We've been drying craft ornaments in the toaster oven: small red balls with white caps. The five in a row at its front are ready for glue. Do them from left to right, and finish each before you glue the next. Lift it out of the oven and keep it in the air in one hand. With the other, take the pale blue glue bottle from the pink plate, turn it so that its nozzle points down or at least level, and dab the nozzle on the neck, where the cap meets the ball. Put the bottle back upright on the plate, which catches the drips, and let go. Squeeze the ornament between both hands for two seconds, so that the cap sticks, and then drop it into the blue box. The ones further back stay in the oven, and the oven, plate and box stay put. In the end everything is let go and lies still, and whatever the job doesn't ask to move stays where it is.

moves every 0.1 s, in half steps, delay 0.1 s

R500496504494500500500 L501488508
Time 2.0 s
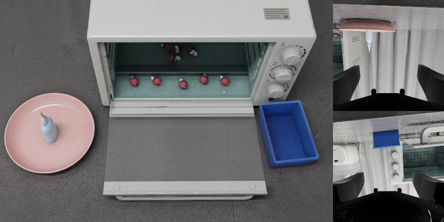C561 R574698298498509600400491499089 L425699296497513599400502496089

R499490509485500500500 L503476514
R497480525471500499495 L508454536498504501500
R496462538465500499495 L510426552
R496456571454500497490 L512402588506506500500
R497462594446498494490 L514394613508506499500
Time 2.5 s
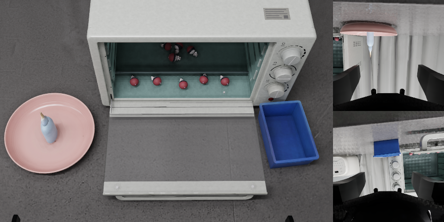C561 R573698303498532595400491501081 L426696303499521598400502498089

R488476613445494492490 L511410634511506500500
R478488621451490490491 L505424640514504503500
R440492613463478489490 L504450621516508508495
R408488602474470489490 L504464600518512512495
R382480587487466490490 L509482570514522514490
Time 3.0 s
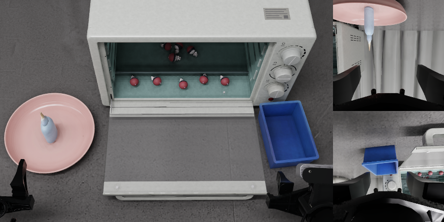C561 R567699324493563577400495495064 L428690326502523597400500503086

R370470579497466493490 L514488550512532513490
R366462574504470494490 L518494540507540506490
R364456575507474497490 L521498537501546502493
R364450575513478499494 L522502538497550497492
R366444574515480500500 L519508542491550495494
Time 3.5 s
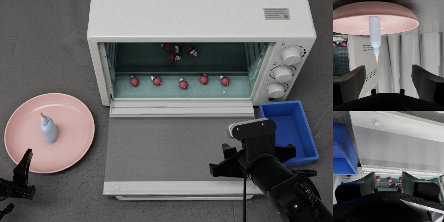C561 R536700342478570568404498471046 L431698336529527592405495531068

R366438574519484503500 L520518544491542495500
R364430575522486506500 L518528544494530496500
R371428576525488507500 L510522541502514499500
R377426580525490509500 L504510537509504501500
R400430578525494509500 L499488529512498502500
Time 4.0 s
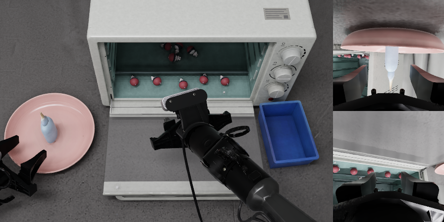C561 R509701356471567569407499462046 L436709341550535579415504552066

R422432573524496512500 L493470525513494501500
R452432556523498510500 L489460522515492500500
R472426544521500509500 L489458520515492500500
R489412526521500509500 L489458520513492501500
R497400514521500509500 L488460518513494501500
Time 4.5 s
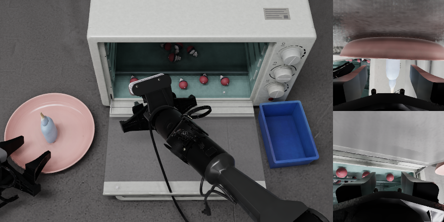C561 R495709369469564570408499460046 L437711342551535578416503554066

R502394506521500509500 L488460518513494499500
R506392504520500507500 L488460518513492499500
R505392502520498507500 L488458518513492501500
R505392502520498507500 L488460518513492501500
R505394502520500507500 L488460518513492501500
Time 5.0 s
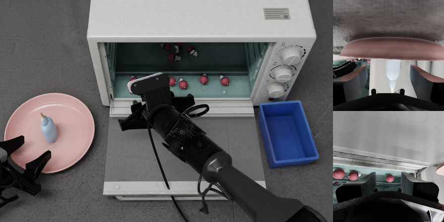C561 R494709370468563571408499460046 L437711342551535578416503554066

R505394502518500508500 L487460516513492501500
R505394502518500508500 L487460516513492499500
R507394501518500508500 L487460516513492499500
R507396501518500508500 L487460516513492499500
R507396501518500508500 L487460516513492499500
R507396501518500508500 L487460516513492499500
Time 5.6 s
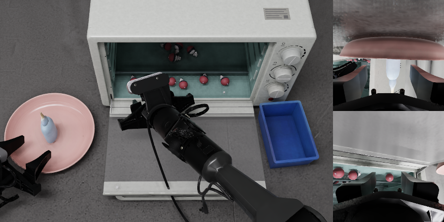C561 R494709370468563571408498460046 L437711342551535578416503554066

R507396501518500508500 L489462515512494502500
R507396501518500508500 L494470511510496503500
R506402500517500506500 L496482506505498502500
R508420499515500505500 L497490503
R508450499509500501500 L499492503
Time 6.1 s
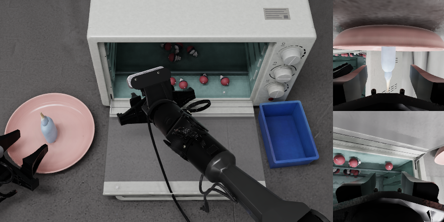C561 R494701370466559574408498460046 L436708344549532581414502551066

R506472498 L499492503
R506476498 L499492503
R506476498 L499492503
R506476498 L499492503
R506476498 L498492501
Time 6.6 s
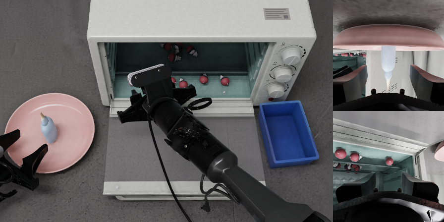C561 R494699370466558574408499460046 L436707344549532581414501551066

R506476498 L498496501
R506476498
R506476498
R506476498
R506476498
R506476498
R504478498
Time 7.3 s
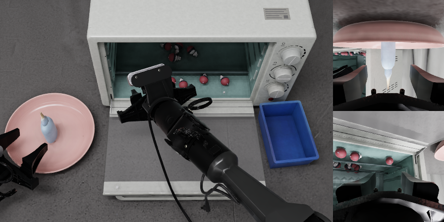C561 R494698370466557575408499460046 L436706344549531581414501551066

R504486498
R503490501
R503490501
R502490499
R502490499
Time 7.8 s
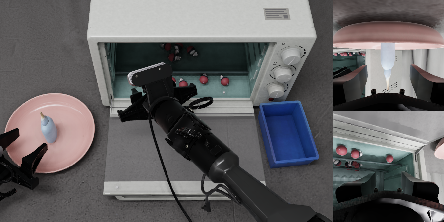C561 R494697370466557575409499460046 L436707344549531582414501551066

R502490499
R502490499
R502490499
R496500510 L509502516502502499500
R489514522 L519504531
R480536541498500501500 L530510548504504498500
R473560554 L534520557
R471562557 L529520551
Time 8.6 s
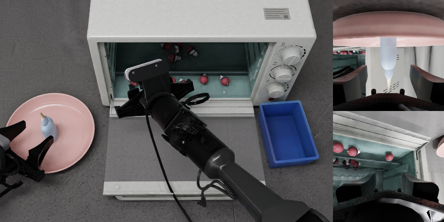C561 R492699374466556575409499460046 L439706349550529581415499553066

R473554554 L524518542500500500500
R478536541501498502500 L518512529
R483522533 L513510521
R489512526 L509506511500502500495
R491504521 L505504507500502500495
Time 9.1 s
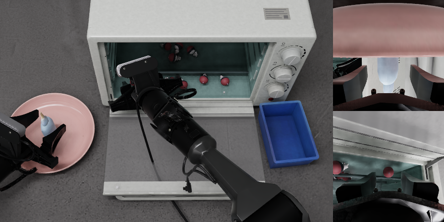C561 R487710383466558574409500459046 L444709357550529582415499553064

R496504512 L503504503500502500490
R502506504496502502500 L503502501500502500490
R503504501496502502495 L502502499500502500490
R504504500496502502495 L502502499500502500490
R503500501499500503490 L502502499500502500490
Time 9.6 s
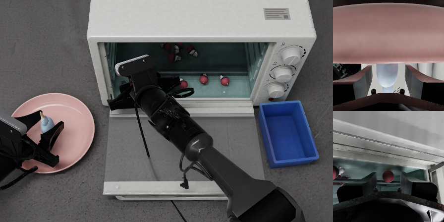C561 R487712384467559574409500459041 L444709357550529581415499553047

R503498501499500503490 L502502499500502500490
R503498501499500503490 L502502499500502500490
R503498503501500502490 L502500499500502500490
R503498503501502502490 L502500499500502500490
R503498503501502502490 L502500499500500500490
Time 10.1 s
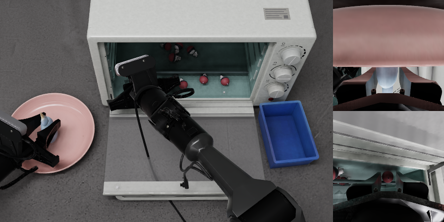C561 R487712384466559573409500459024 L444709357550529581415499553030

R503498501499502503490 L502500499500500500490
R503498501499500503491 L501500497500502500490
R503498501499500503495 L501500497500502500495
R503498501499500503495 L502500499500500500495
R503498501499502503495 L502500499500500500495
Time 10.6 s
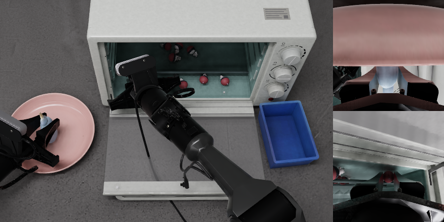C561 R487712385466559573409500459019 L444709358550529581415499553026

R503498501499502503505 L501500497500502500505
R505486491
R508472484501500502500
R520464453 L501482497
R529456428 L503464497
R515448394497496508500 L503434497
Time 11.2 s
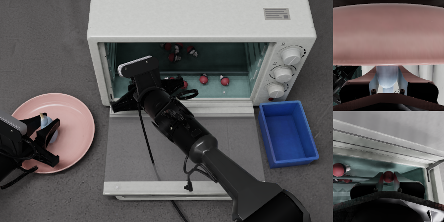C561 R490709381467560573409500459019 L444709357551530581415499553026

R494444373495490513500 L501406497503500503500
R461442362490482519500 L506406498520508522500
R439444361486476523500 L510420498534516542500
R428450365484474524500 L518438497552524565500
R427456368482472525500 L523444497566528581500
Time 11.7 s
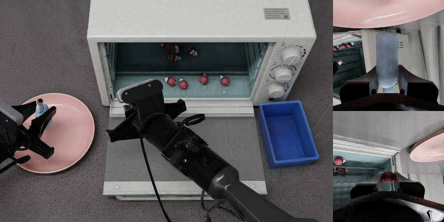C561 R486695356455559567413490451019 L445694357553527581421482558026

R438468385482474520500 L524446496575530588500
R446476399483478518500 L526446496578532591500
R458488424486484514500 L528444495583530592500
R468496444489488511500 L532442493584528589500
R481508469491492506500 L536438492587524586500
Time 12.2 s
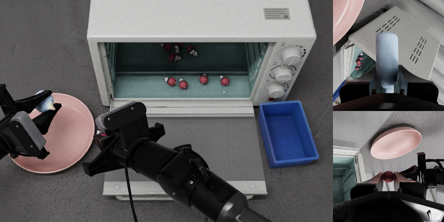C561 R474685335438557554425475439019 L450686357558520579468417545026

R489514483493496503500 L537434491589522580500
R493518492494500500500 L543428489589518576500
R494518496 L546422486591514569500
R494518496494500502500 L553416481588508561500
R495516498 L555414475587506553500
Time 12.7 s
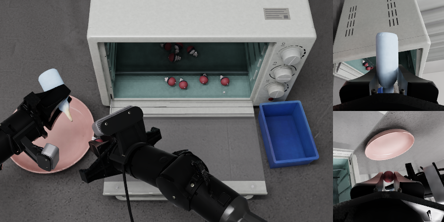C561 R473684332436557551427473438019 L460675355566509575528405487026

R495516498 L548424476576502543500
R496516500 L540436477564498534500
R496516500 L528466480542498519500
R496516500 L520490481525496509500
R496516500 L510516481512496502500
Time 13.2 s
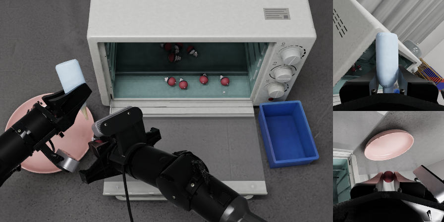C561 R473684332435557551427473437019 L470665350569495572552435445026

R496516500 L505528481505496496500
R496516500 L501516487502498495500
R496512502 L499502492501498493500
R496508502 L498492496501500493500
R496508502 L499492498499500492500
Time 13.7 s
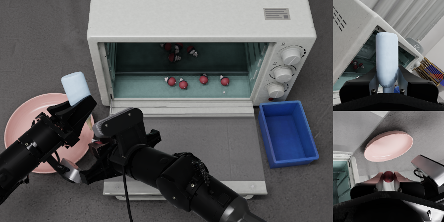C561 R473685331435557550427472438019 L471669348569494572554437444026

R499508503 L499494498499500492500
R499508503 L499494498499500492500
R498508501 L499494498499500492500
R499506503 L497494499498498494500
R499506503 L497496499498498494500
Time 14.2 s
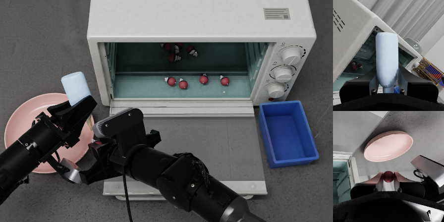C561 R473686331435557550427471438019 L472668347569493572553437443026

R497506503 L498496501498498494500
R497506503 L498496501498498494500
R499506503 L497496499498498494500
R499506503 L496496502498498494500
R497506503 L496496502497498493500
R497506503 L496496500497498493500
R499506503 L496496500498498494500
R497506503 L496496502498498494500
R497506503 L496496502497498493500
R497506503 L496496500498498494500
R497506503 L497496499498498494500
R499506503 L496496502497498493500
R499506503 L496496502498498494500
L496496500498498494500
L496496500498498494500
L496496502497498493500
R498504501 L500512494498498494500
L502526484
L503536481498500496500
L504534483
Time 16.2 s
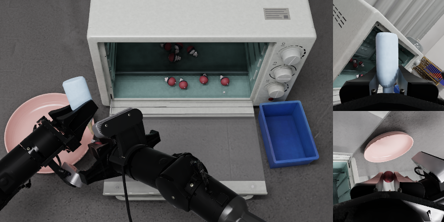C561 R473686331435557550427471438019 L472671346569494572554437443026

L504526490
L504524494500500496500
L503514497
L504510498
R500494500 L504510498496500495500
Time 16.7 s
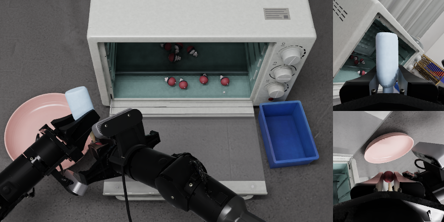C561 R473687331435558550427471438019 L472675344569493572554439442026

R500494500 L504510498496500495500
R500496500 L504510498496500495500
R500494500 L503510497496502495500
R500494500 L503510497494502496500
R500494500 L504510498494502496500
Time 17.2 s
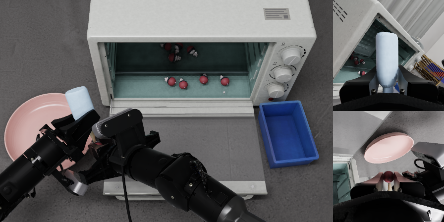C561 R473687331435558550427471438019 L472675344569492572554439442026

R500494500 L504510498494502496500
R500496500 L503510497494502496500
R500496500 L503510497494502496500
R500496500 L504510498494502496500
R500496500 L504510498494502496500
R500496500 L503510497496502495500
R500496500 L504510498494502496500
R500496500 L504510498494502496500
R500496500 L503510497494502496500
L503510497496502495500
L504510498494502496500
R500496500 L504510498494502496500
L503510497494502496500
L503510497494502496500
L504510498494502496500
L504510498494502496500
L504510498494502496500
L503510497494502496500
L503510497494502496500
L504508498496502495500
L504508498496500495500
L503508497
L503508497
L503508497
L503508497
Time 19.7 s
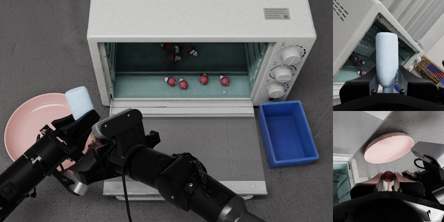C561 R473687331435558550427471438019 L472675344568492573554438443026

L502492504
L498476512
L496458521
L490442528497502499500
L483452526487502488500
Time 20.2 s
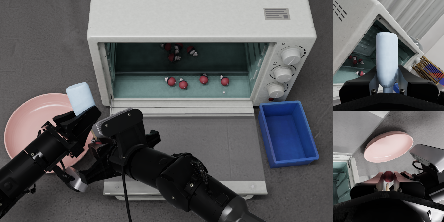C561 R473686331435557550427471438019 L473673346569493572552436443026

R500504500 L476468521473500476500
L468490517454496461500
R500504500 L460504518438494448500
R500504500 L452512520426492435500
R500504500 L448516521419490427500
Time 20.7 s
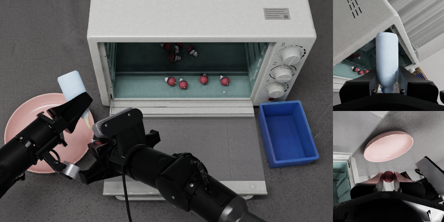C561 R473686331435557550427471438019 L469672350568499573536413465026

R504492494498496496500 L448520521414486423500
R508478488500490494500 L446524522414484421500
R517454478503478490500 L444528523416480420500
R526434468504468490500 L443530523416476420500
R529412456511452491500 L443534525417474417500
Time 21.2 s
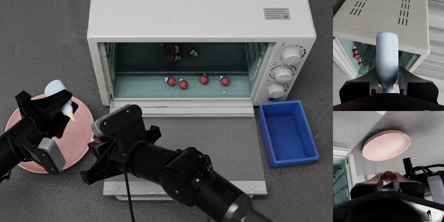C561 R474681330433558546431474432019 L460677352563509577485404524026

R530402447515442494500 L441536526417470417500
R527410446516438498500 L441538526418468417500
R521422446515440500500 L441536524419464418500
R514446455512452502500 L441542524424464421500
R508464460506462504500 L443546523430462423500
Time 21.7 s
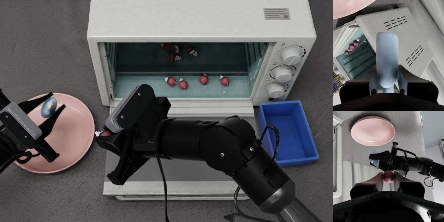C561 R480660323421554528459488409019 L451685355556521580433455559026

R501486470499476503500 L452558520446468442500
R495500476493484503500 L461568516461474458500
R494506479488490503500 L473574509478484479500
R492508481488492503500 L481574506489488489500
R492508481488494503500 L486554503499494498500
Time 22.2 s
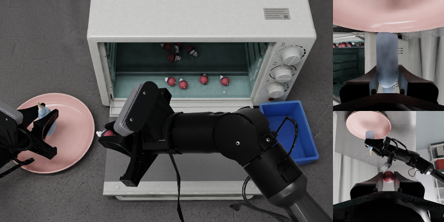C561 R481656322418552523469494405019 L445701357552531580416502554026

R492508481488494503500 L491538504
R492508481487494501500 L493522503505498502500
R492510481487494501500 L492514501505498502500
R492510481486494502500 L494504500
R492512481486494502500 L494498500
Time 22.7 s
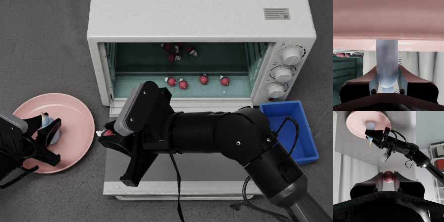C561 R481655322418552523470494405019 L445708357551531580415502553026

R492512481487494501500 L494492502504498500539
R493512483487494501500 L494492502504498500539
R492512481486494502500 L494492500504498500526
R492512481486494502500 L496494500504498500507
R493512483486494502500 L496494500
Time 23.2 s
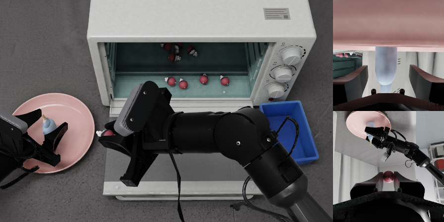C561 R481655321418552523470494405019 L445708357550530581415502552064

R493512483486494502500 L496494500
R492512481486494502500 L496496500
R493512483486494502500 L489486489
R493512483486494502500 L480476478
R493512483486494502500 L469460461501500502500
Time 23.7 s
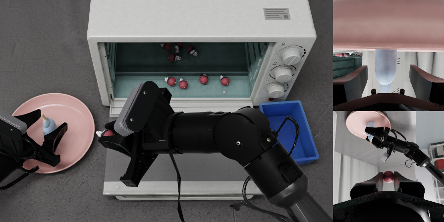C561 R481655321418552523470494405019 L444708356549530581414502551064

R493512483486494502500 L461444447
R493510483486494502500 L476436441510504509500
R492510486488496503500 L494438438519506516500
R494510491492496501500 L519436436537510532500
R494510496494498500500 L536434434550512542500
